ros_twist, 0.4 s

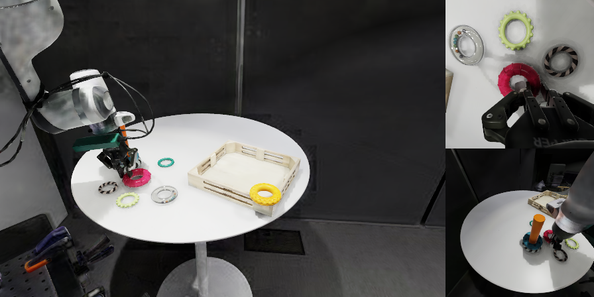R 440 261 29, 11 -14 -98, -65 74 -18, 27. Camera 189 -478 520, 61 63 -48, 72 -69 0

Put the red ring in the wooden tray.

twist: {linear: {x: 0.009, y: -0.017, z: 0.088}, angular: {x: 0.00, y: 0.00, z: 0.03}}
gripper: {position: 0.000}
